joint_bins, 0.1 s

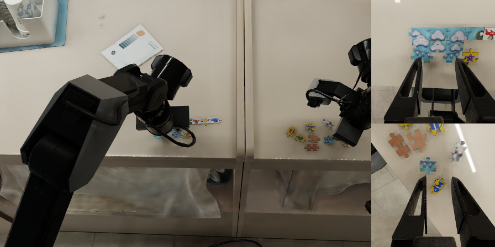R joints 11 140 -92 39 8 -53, 415 -224 39, 10 17 -98, 89 -46 1, 24. L joints -28 146 -97 33 3 -32, 413 129 31, 19 1 -98, 7 -100 0, 33. Camera 18 -7 862, 44 11 -89, 7 -99 -8

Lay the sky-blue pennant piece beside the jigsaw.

129 129 130 125 128 129 65 128 128 128 128 128 128 96
